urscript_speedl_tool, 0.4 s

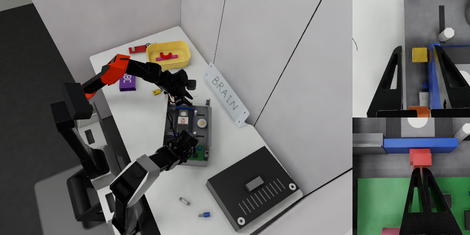R 24 1043 485, 4 71 70, 100 0 -7, 0. L 62 1043 704, 67 74 -5, -7 0 -100, 30. Camera 1157, 0 86 51, 100 0 0

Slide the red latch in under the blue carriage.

speedl(in_tool([0.000, 0.000, 0.000, 0.00, 0.00, 0.00]), a=5) # right
rq_move(255) # right
speedl(in_tool([-0.003, 0.003, 0.017, -0.01, 0.03, 0.01]), a=5) # left
rq_move(180) # left
